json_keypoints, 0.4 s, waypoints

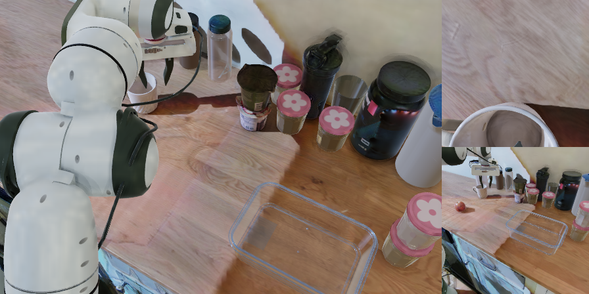R 663 293 88, -7 7 -100, 68 -72 -9, 43. Camera 41 -239 882, 52 28 -81, 48 -88 0
{"arm": {"points": [671.0, 285.5, 207.9, 641.5, 316.0, 91.3, 684.4, 270.6, 85.5]}}

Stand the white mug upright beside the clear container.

{"arm": {"points": [669.0, 287.1, 182.9, 639.9, 318.0, 66.3, 683.4, 271.8, 60.6]}}
